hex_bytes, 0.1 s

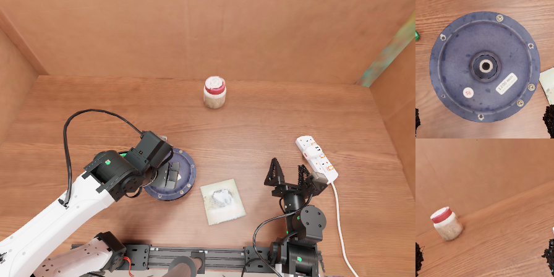R 248 624 254, 4 2 100, 93 37 -4, 97. L -138 633 242, 6 91 41, 99 1 -16, 97. Camera 825, 1 88 48, 100 -1 0

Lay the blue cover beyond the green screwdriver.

80080080080080080001780781983B8367F778410E
